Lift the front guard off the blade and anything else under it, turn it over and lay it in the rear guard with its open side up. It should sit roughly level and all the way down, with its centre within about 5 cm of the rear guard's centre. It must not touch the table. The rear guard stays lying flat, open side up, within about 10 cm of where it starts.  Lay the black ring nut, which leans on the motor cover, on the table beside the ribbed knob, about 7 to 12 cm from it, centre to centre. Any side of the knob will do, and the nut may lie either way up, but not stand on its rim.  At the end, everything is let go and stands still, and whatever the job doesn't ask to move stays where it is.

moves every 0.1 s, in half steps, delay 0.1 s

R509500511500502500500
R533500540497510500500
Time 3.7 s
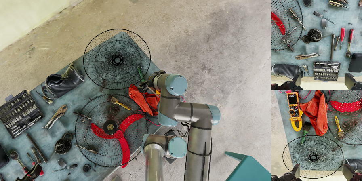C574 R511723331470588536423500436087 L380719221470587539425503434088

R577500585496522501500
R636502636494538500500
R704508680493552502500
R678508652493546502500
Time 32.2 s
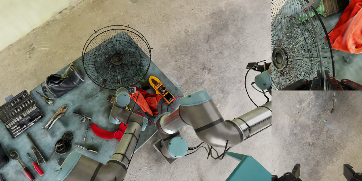C574 R674752360503593536408488538087 L471807350488585552513553416011

L499510499
L499510499
L499510499
L499508499
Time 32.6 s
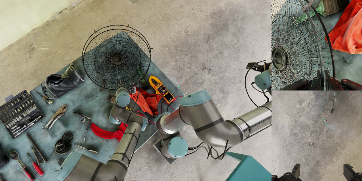C574 R674752360503593536408488538087 L471807350488585552514553416011

L499508499
L499506499
L499504499
hold
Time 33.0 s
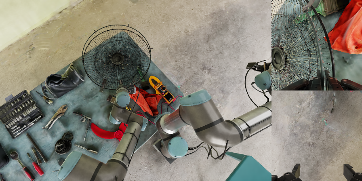C574 R674752360503593536408488538087 L471808350488585552514553416011

hold
L500502500499502501522
L500500500500502503522
L500500500500502503522
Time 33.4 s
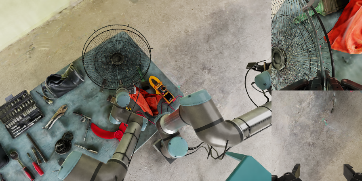C574 R674752360503593536408488538087 L471808350488585552513553416011

L500500500500500500522
L501498499500500500518
hold
hold
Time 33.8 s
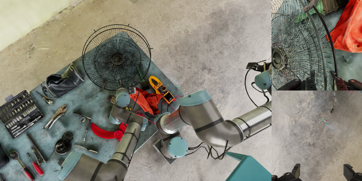C574 R674752360503593536408488538087 L470808350487585552513553416032

hold
hold
hold
hold
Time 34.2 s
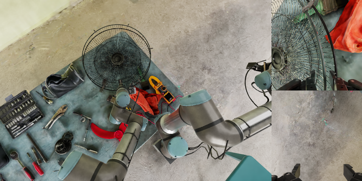C574 R674752360503593536408488538087 L471808350487585552513553416032

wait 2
L504488493
L505476486
L509452473500500500518
L511430463500500500518
